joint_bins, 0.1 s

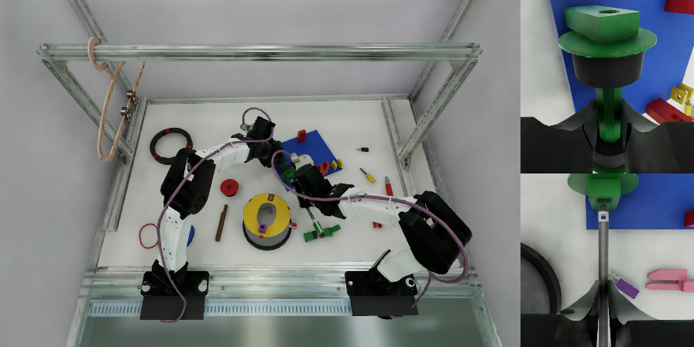R joints 43 85 41 -6 15 16, 277 -92 64, 63 25 -74, 37 -93 1, 10. L joints -33 124 90 -19 4 -62, 429 -29 52, 45 -39 -81, 32 -77 55, 22. Camera -167 16 969, 51 3 -86, -1 -100 -4

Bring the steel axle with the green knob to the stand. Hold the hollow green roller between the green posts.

128 128 128 129 128 128 0 128 128 128 128 128 128 24
